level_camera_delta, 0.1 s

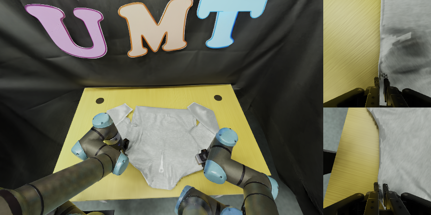R 235 831 244, -6 100 -6, -30 4 95, 9. L -211 852 316, 13 99 -10, 62 0 78, 9. Camera 901, 1 79 61, 100 -1 0

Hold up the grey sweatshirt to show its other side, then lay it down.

R501510497501500498491 L498506497502501503491
